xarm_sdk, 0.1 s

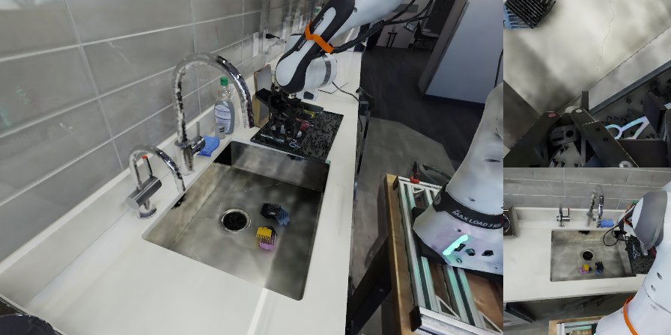R 501 -214 234, 3 2 -100, 78 -63 2, 57. Camera 337 568 688, 26 -75 -60, -93 -37 5
arm.set_servo_cartesian([501.3, -214.2, 234.3, 179.1, -1.8, 51.3])
arm.set_gripper_position(548)

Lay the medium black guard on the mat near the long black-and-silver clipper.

arm.set_servo_cartesian([489.1, -187.1, 221.0, 178.9, -0.7, 66.3])
arm.set_gripper_position(543)
